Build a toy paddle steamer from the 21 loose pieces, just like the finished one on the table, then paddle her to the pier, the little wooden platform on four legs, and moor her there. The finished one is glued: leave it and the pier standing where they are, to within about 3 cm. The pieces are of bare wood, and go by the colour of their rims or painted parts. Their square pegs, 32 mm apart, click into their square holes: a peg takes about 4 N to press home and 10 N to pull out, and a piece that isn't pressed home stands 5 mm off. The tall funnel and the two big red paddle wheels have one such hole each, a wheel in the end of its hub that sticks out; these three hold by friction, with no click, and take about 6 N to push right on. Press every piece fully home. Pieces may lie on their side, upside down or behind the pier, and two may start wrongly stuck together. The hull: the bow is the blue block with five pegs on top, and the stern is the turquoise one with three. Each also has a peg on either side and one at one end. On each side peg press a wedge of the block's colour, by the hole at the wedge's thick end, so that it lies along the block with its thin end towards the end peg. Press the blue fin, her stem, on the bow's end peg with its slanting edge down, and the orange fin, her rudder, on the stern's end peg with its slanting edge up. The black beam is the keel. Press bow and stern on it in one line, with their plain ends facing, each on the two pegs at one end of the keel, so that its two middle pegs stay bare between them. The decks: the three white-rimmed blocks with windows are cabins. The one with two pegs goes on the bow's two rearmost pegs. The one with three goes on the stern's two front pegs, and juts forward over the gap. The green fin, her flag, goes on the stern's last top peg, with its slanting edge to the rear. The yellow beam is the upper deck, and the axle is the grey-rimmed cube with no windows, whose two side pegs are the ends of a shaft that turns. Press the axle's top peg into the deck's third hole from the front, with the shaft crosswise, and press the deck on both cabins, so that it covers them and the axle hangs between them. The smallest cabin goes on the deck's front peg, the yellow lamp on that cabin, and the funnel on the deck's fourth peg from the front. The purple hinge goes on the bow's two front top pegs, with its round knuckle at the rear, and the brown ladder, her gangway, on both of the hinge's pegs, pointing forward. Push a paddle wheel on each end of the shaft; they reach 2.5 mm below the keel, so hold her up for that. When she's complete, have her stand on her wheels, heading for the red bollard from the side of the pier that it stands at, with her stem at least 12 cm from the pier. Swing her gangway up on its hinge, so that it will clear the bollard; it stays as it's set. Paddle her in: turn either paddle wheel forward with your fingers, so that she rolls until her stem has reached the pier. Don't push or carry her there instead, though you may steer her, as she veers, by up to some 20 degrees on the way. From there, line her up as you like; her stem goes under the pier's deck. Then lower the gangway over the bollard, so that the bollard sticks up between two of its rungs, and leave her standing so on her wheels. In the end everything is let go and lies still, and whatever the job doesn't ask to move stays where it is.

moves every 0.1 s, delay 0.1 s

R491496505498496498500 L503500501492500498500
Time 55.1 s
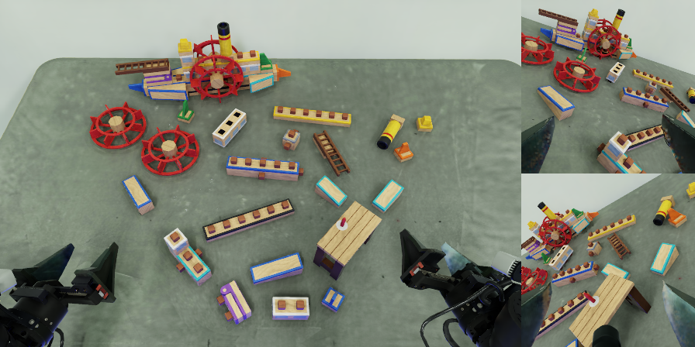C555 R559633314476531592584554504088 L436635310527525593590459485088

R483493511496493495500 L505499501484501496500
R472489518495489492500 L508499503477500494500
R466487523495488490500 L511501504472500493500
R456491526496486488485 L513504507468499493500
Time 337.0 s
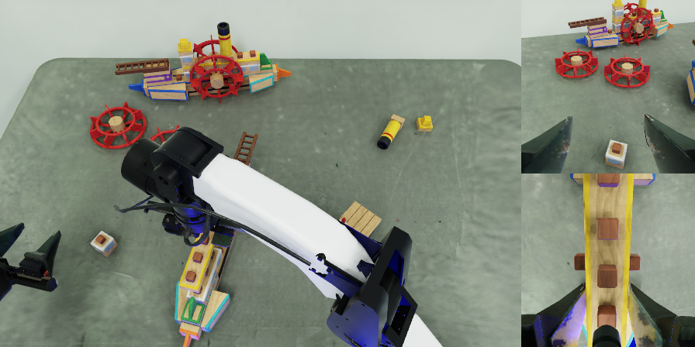C555 R476649321501599512597502477031 L414634316519537591598499480058

R503501500
R502501500
hold
hold
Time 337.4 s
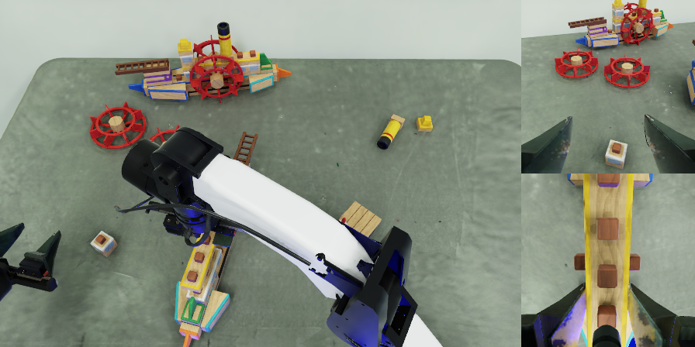C555 R476649321502599512597501477031 L414634316519537591598499480058

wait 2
R501501499
R501503498499500499490
R500503498
R499504499
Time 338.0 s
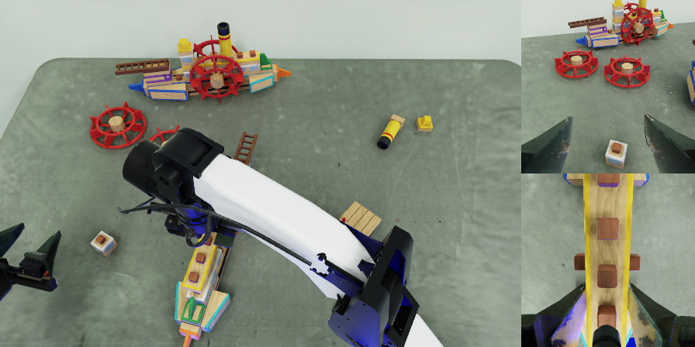C555 R477649321503599512597500476031 L414634316519537591598499480058

R499504500
R498502500
R498501500
R498500500
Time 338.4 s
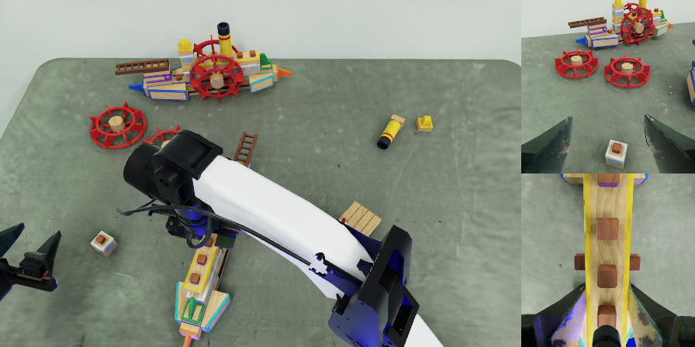C555 R478651320504599511597499476031 L414634316519537591598499480058

R498499500
hold
hold
hold
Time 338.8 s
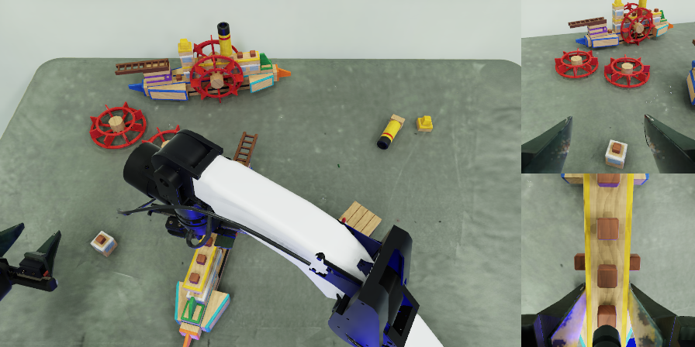C555 R477650321503599511597500476031 L414634316519537591598499480058

R498500500
R498500499
R499502499
R500504499
R500504499
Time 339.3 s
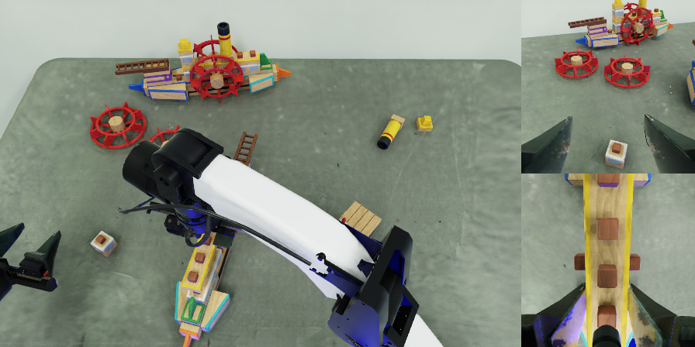C555 R477650321503599512597500476031 L414634316519537591598499480058

R499502499
hold
hold
hold
